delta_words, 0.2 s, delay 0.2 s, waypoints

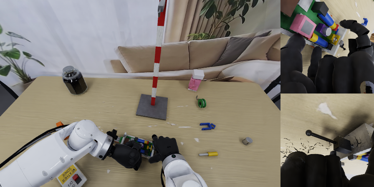R 73 594 198, -48 87 13, -28 -1 -96, 70, tips -15 -97 213, 1 -190 207, -4 -128 129, 4 -129 100, 23 -132 101. L -29 584 185, 18 90 39, 92 -2 -39, 26, tips -15 143 194, -3 170 186, -21 139 96, -6 135 87, 10 128 81. Camera 621, -1 74 68, 100 1 0

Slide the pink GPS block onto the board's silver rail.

R left 2 near 1 tipleft 1 close 44t500500500i500500500 L left 3 up 9 near 7 tipaway 0 open 4t502500500i500499499
